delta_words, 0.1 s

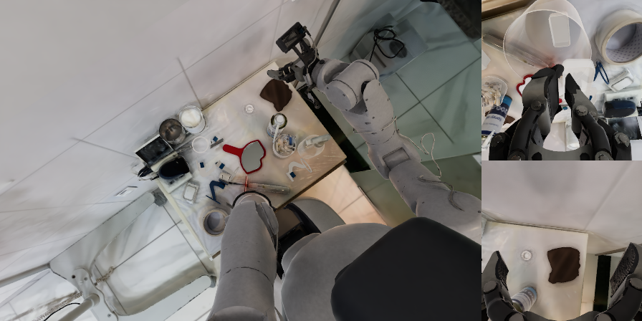R 120 741 383, -55 60 58, 72 0 69, 121. L 21 836 -72, 0 100 0, -92 0 -40, 1. Camera 995, 0 99 11, 100 0 0

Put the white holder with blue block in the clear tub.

L right 6 down 1 away 1 ccw 1 close 1
